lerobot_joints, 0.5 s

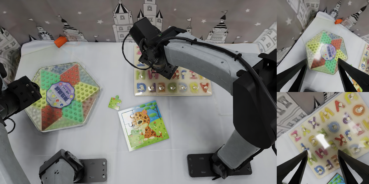R joints 35 105 73 -45 19 69, 344 -61 71, 35 -15 -92, -58 -81 -9, 76. L joints 40 55 48 -53 16 5, 211 346 165, 54 9 -84, 45 -87 20, 76. Camera 10 38 684, 35 -3 -94, -4 -100 1
{"right_j1.pos": 34.9, "right_j2.pos": 105.4, "right_j3.pos": 72.9, "right_j4.pos": -44.9, "right_j5.pos": 19.4, "right_j6.pos": 68.8, "right_grip.pos": 77, "left_j1.pos": 40.0, "left_j2.pos": 54.9, "left_j3.pos": 47.6, "left_j4.pos": -53.0, "left_j5.pos": 16.1, "left_j6.pos": 5.1, "left_grip.pos": 77}

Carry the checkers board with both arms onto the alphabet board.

{"right_j1.pos": 39.8, "right_j2.pos": 105.4, "right_j3.pos": 74.3, "right_j4.pos": -39.5, "right_j5.pos": 15.6, "right_j6.pos": 59.6, "right_grip.pos": 76, "left_j1.pos": 50.9, "left_j2.pos": 52.7, "left_j3.pos": 30.7, "left_j4.pos": -34.2, "left_j5.pos": 21.6, "left_j6.pos": 1.8, "left_grip.pos": 76}
